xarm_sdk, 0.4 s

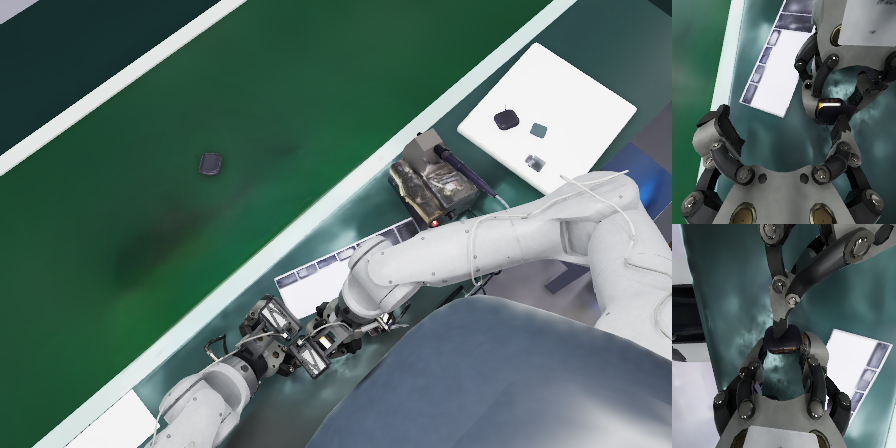R 296 -54 15, 2 51 -86, 100 -4 0, 47. L 359 -34 39, 13 -81 -57, -99 -6 -14, 121. Camera 189 18 1017, 25 -23 -94, -68 -73 0
right.set_servo_cartesian([296.0, -53.7, 15.0, 179.8, -30.7, 88.0])
right.set_gripper_position(333)
left.set_servo_cartesian([359.4, -34.2, 39.1, -165.8, -53.8, -98.0])
left.set_gripper_position(850)

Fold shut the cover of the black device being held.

right.set_servo_cartesian([296.0, -53.7, 15.0, 179.8, -30.6, 88.0])
right.set_gripper_position(298)
left.set_servo_cartesian([360.8, -46.4, 33.1, -165.5, -53.8, -98.2])
left.set_gripper_position(849)
